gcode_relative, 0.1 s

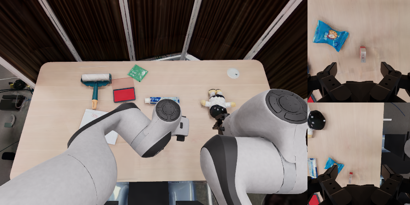R 333 -259 306, -1 0 -100, -100 1 1, 85. L 396 -77 138, 2 1 -100, -99 13 -2, 85. Camera 233 -38 891, 39 0 -92, 0 -100 0

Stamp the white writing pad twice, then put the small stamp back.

T2 G91 G1 X0.2 Y-0.1 Z-1.1 A0.1 B-0.1 C0.0 S84.8
